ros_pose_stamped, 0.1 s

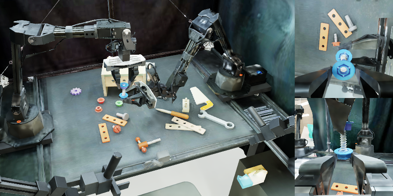R -89 85 158, -15 96 22, 99 16 -1, 23. L -92 77 215, 1 9 -100, 12 -99 -9, 33. Camera -948 278 831, 75 -26 -61, -32 -95 0
right_pose: {position: {x: -0.0891, y: 0.0854, z: 0.1578}, orientation: {x: -0.409, y: -0.474, z: -0.505, w: 0.594}}
right_gripper: {position: 0.0232}
left_pose: {position: {x: -0.0922, y: 0.0770, z: 0.2147}, orientation: {x: -0.997, y: -0.061, z: -0.009, w: 0.044}}
left_gripper: {position: 0.0328}

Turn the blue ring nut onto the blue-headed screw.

right_pose: {position: {x: -0.0889, y: 0.0854, z: 0.1573}, orientation: {x: -0.410, y: -0.474, z: -0.505, w: 0.593}}
right_gripper: {position: 0.0143}
left_pose: {position: {x: -0.0957, y: 0.0755, z: 0.2236}, orientation: {x: -0.974, y: 0.226, z: 0.006, w: 0.029}}
left_gripper: {position: 0.0000}
